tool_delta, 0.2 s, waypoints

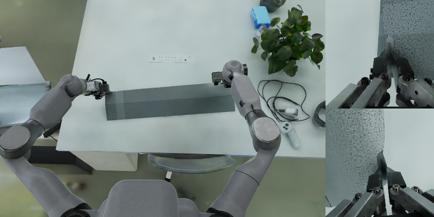R 356 1203 695, 13 93 35, -11 -34 94, 9. L -294 1203 631, 39 85 34, 9 33 -94, 9. Camera 1268, 0 91 41, 100 0 0

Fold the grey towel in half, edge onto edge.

R506501531500500500491 L484495526501500499491
